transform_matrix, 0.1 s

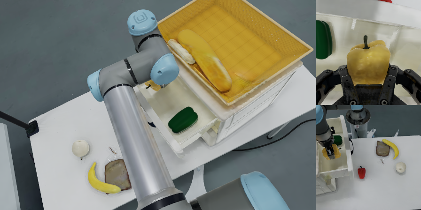R 574 142 303, 0 0 -100, 72 69 1, 61. Camera 149 0 1053, 39 16 -91, 6 -99 -15
matrix: -0.691 0.723 0.003 0.574 0.723 0.691 0.005 0.142 0.001 0.005 -1.000 0.303; gripper: 0.061

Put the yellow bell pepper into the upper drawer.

matrix: -0.691 0.723 -0.001 0.590 0.723 0.691 0.003 0.151 0.003 0.002 -1.000 0.215; gripper: 0.021
